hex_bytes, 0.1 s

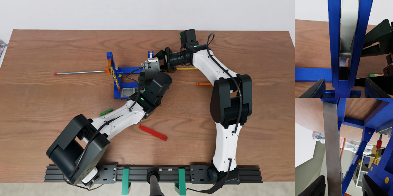R 32 675 407, -91 42 2, 9 23 -97, 41. L 23 644 360, -1 42 91, 100 -5 4, 44. Camera 796, 1 94 34, 100 -1 0

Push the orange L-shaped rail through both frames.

7FD8177617F780F7FA8A67E47EF7597FD7E580883E
